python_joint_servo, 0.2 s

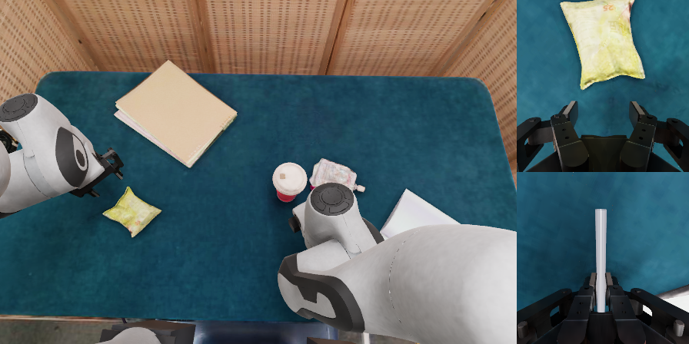R joints 33 0 -13 -169 -8 155 -50, 253 -164 28, -19 -13 -97, 54 -84 1, 9. L joints 0 8 20 -149 -10 153 115, 395 397 59, -5 -5 -100, -75 66 0, 60. Camera 143 -20 861, 37 4 -93, 10 -99 0
right.servo_j([0.570, -0.006, -0.229, -2.942, -0.142, 2.703, -0.875])
right.gripper.move(0.009)
left.servo_j([-0.006, 0.144, 0.345, -2.605, -0.175, 2.673, 2.003])
left.gripper.move(0.060)

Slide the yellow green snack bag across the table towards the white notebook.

right.servo_j([0.554, -0.168, -0.231, -2.955, -0.175, 2.552, -0.848])
right.gripper.move(0.000)
